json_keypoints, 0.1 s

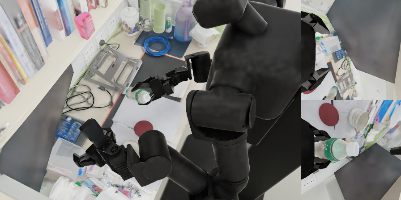R 339 20 153, 70 61 -38, 64 -31 70, 57. L 362 335 286, 80 -22 -56, -27 -96 -1, 107. Camera 23 588 1094, 23 -51 -83, -91 -41 0
{"right": {"points": [255.3, -53.3, 198.1, 314.2, 31.7, 126.1, 364.1, 7.7, 180.1]}, "left": {"points": [266.4, 361.0, 353.7, 345.3, 274.2, 285.5, 379.4, 396.1, 287.3]}}

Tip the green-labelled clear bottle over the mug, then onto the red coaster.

{"right": {"points": [264.0, -17.3, 200.9, 336.4, 61.6, 143.8, 358.2, 53.2, 171.3]}}
